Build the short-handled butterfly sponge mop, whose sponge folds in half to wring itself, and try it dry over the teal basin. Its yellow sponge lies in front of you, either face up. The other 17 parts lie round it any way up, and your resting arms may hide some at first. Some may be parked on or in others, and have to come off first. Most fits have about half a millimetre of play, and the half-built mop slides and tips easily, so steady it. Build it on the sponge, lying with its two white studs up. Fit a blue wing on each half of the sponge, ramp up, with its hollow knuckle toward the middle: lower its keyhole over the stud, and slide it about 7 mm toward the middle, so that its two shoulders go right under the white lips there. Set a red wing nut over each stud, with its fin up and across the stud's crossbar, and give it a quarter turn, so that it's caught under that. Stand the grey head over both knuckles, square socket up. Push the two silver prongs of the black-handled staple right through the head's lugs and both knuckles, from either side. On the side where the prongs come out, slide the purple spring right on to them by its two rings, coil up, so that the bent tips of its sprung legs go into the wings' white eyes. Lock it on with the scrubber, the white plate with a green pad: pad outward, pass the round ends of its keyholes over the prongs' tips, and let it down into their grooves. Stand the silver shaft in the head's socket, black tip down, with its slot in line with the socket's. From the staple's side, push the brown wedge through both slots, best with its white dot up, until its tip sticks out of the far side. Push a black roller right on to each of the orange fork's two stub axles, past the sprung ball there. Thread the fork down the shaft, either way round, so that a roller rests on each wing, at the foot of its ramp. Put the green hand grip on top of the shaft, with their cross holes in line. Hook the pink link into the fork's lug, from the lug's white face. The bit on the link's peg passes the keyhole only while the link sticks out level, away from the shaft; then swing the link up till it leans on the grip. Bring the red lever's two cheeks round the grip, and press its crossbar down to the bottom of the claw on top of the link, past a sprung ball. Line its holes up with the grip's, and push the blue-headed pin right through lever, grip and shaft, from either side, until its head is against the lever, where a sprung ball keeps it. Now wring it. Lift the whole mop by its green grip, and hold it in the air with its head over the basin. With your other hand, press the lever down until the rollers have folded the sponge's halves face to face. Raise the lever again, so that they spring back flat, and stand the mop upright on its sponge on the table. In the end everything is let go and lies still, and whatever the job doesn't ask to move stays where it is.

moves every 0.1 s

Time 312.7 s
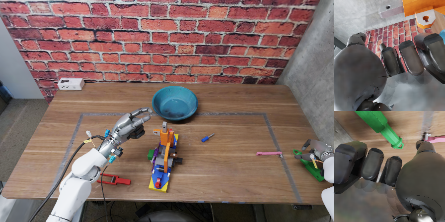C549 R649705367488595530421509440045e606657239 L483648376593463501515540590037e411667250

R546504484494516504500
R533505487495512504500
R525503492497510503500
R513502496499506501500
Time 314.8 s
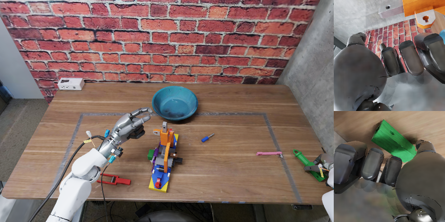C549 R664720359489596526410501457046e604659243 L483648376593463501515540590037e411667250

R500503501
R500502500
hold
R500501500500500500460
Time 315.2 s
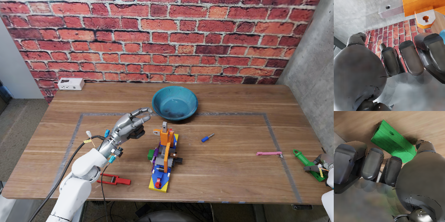C549 R664720359489596526410501457035e604659243 L483648376593463501515540590037e411667250

R500501500500500500460
R500500500500500500478
R500500500500500500478
R500501500500500500478
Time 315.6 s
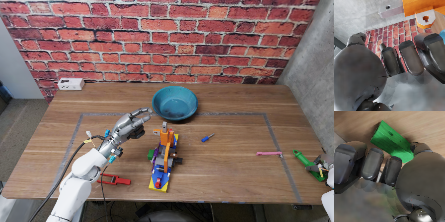C549 R664720359489596526410501457025e604659243 L483648376593463501515540590037e411667250

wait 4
R500485499
R499470499
R483463501500491495490
R465466501499482490490
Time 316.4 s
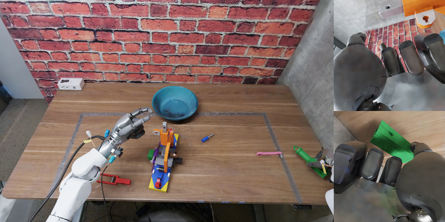C549 R659710360490596525413504450025e606657240 L483648376593463501515540590037e411667250

R450476500497478488490
R447481501496477488490
R443483504496476489490
R444483504496476490490
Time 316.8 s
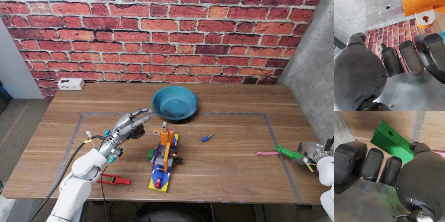C549 R638702362499598518435513425025e610652233 L483648376593463501515540590037e411667250

R444482505496477490490e517481497
R444481505496477490490e517479503
R442481505497477491490
R442480505497477493490
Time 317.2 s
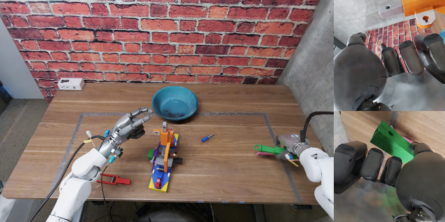C549 R616694365506599514464515408025e616645234 L483648376593463501515540590037e411667250

R442479506497478494490
R442475508498479494490
R441472508500479495490
R441471507501479496490
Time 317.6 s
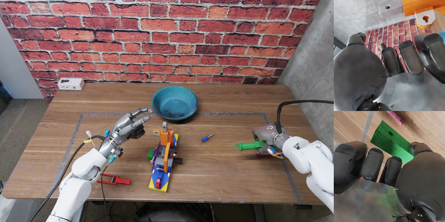C549 R596687367509599513489514402025e619640240 L483648376593463501515540590037e411667250

R443469507501480497490
R443467507502480499490
R444464507504481501490
R445463506505482503490
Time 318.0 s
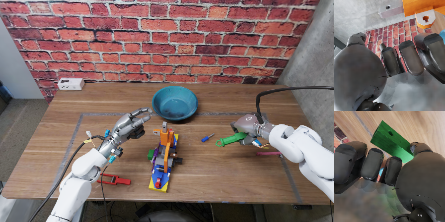C549 R570673370505598518520517403025e621635251 L483648376593463501515540590037e411667250

R447460505507483505490
R449459505508484507490
R451458504509485509490
R452457503509485512490e498499514
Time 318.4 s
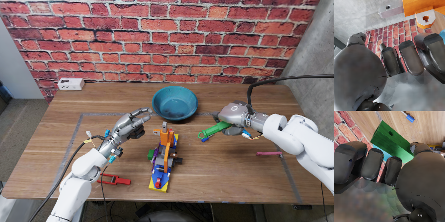C549 R549657372489595529538531413025e621635258 L483648376593463501515540590037e411667250

R454457501509486515490e497502511
R458458501508488517490
R460459500506489520490
R461459499505490523490
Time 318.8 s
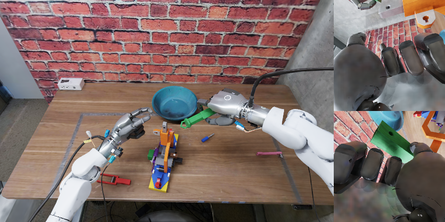C549 R532640373459585534542551424025e618639262 L483648376593463501515540590037e411667250

R463463498502492527490
R463466496498493529490
R465474495492496532490
R466477494489497534490
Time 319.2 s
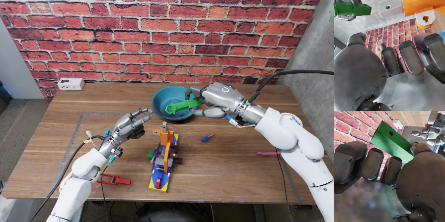C549 R517626371425560528522562425025e609649263 L483648376593463501515540590037e411667250

R469488493483499535490
R471494493479499535490
R473500492477500535490
R474503492476501535490
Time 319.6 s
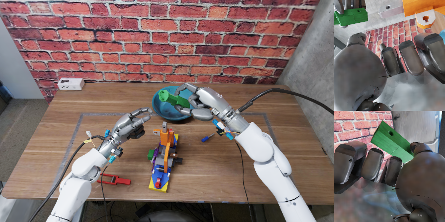C549 R508623370405527518497548412025e597662259 L483648376593463501515540590037e411667250

R477508494474503534490
R479511495474503534490
R483513497478503530490
R486517500481503525490
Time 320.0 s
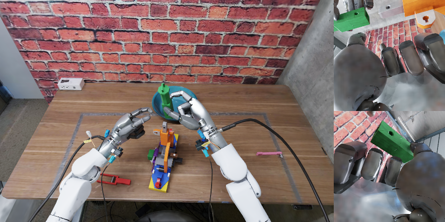C549 R500626370404483521477507403025e578672246 L483648376593463501515540590037e411667250

R492520500488502515490e480506483
R495524500494500507490
R499516500498500502490
R500508500
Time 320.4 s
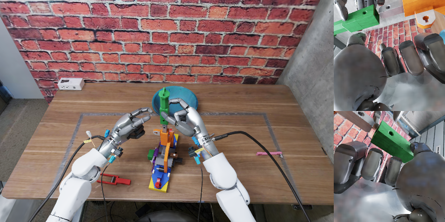C549 R498633370406475524476497403025e573674243 L483648376593463501515540590037e411667250

hold
hold
hold
R500502499
R499503499500499501490
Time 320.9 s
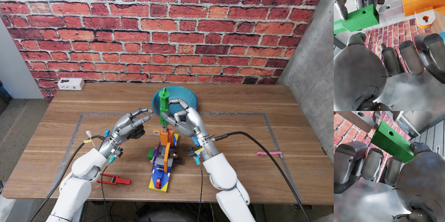C549 R498633370406475524476497403025e573674242 L483648376593463501515540590037e411667250

R499504499
R500504500
R500502500
R500503500
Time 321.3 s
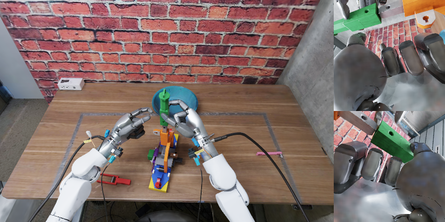C549 R498635370406474523477497403025e573674242 L483648376593463501515540590037e411667250

R500503500
R499503500
R499503499
R499503499
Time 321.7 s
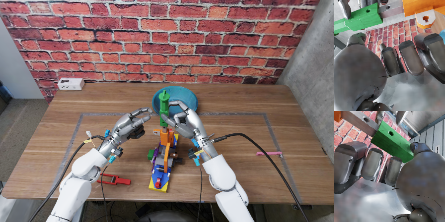C549 R498636370406474523477497403025e573674242 L483648376593463501515540590037e411667250

R500503500
R500503500
R500503500
R500503500
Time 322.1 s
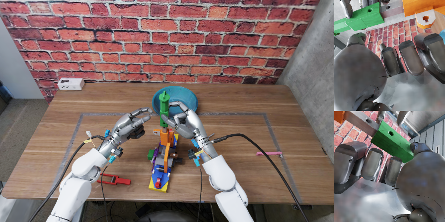C549 R498637370406474523477497403025e573674242 L483648376593463501515540590037e411667250

R500505499
R499506499
R499508500
R500508500
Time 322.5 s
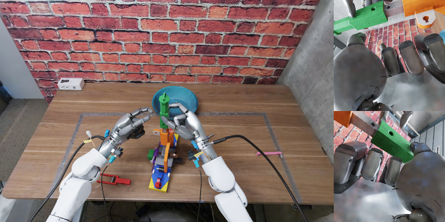C549 R498638370406474523477497403025e572674242 L483648376593463501515540590037e411667250

R500508500
R500507499
R499508499
R500508500
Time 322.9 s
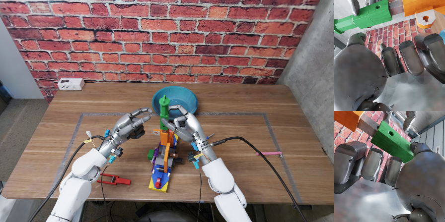C549 R498641370406474523477497403025e572674242 L483648376593463501515540590037e411667250

R500508500
R500507500
R499507500
R499508500
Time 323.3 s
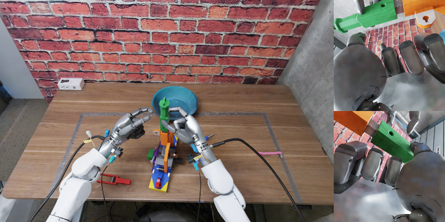C549 R498644370406474523477497403025e572674242 L483648376593463501515540590037e411667250

R500507500
R500506500
R500503500
hold
